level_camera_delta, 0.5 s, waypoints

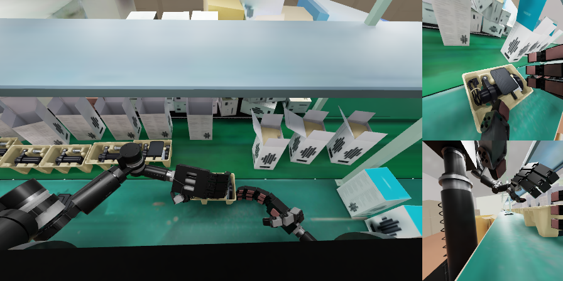R 201 790 212, -64 -71 29, -66 70 28, 117, tips -39 84 166, 67 210 227, 64 237 201, 61 256 169. L -18 783 336, 37 80 -48, -85 8 -52, 90, tips -30 -95 160, 6 -191 195, -2 -214 170, -1 -233 140. Base. Camera 938, 1 79 61, 100 -1 0

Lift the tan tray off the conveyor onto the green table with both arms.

R501503496498499506500t501500500i500500500m504499499r500500500 L501501501501505501499t500500500i499500500m501500500r500500500 B500500500
